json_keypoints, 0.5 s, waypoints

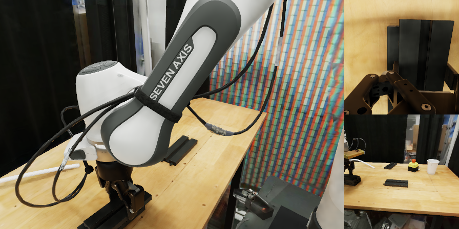R 409 235 47, -3 -1 -100, -100 0 3, 64. Camera 66 455 508, 57 -67 -47, -76 -65 0
{"arm": {"points": [412.4, 235.7, 166.7, 450.7, 234.6, 45.4, 366.5, 234.5, 48.1]}}

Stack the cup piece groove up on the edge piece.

{"arm": {"points": [425.3, 245.6, 164.0, 457.2, 244.5, 43.9, 392.4, 245.1, 44.2]}}
